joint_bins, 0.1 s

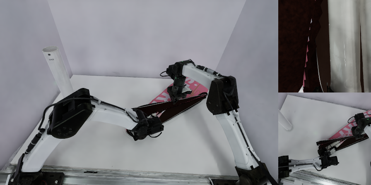R joints 24 145 135 -81 0 88, 441 -197 64, -1 0 -100, 90 44 -1, 2. L joints -68 132 92 -46 -44 -11, 279 38 35, 67 20 -71, -56 -49 -67, 10. Camera -174 7 670, 75 1 -66, 3 -100 2

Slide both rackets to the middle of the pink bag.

128 128 128 128 128 128 0 131 111 105 157 143 132 76
